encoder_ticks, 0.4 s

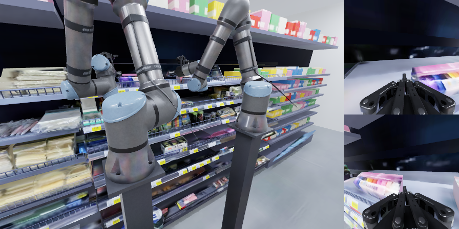R joints -55 -110 -135 51 80 9, 587 -124 673, 88 41 -23, 39 -91 -11, 0. L joints -69 -110 -132 44 53 7, 631 244 674, 92 -29 -25, -28 -96 7, 0. Camera -396 392 732, 82 -47 -31, -50 -87 0
1423,798,511,2628,2959,2145,0,1267,798,543,2543,2646,2129,0

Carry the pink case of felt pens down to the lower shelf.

1429,758,548,2632,2952,2147,0,1228,760,574,2559,2683,2114,0
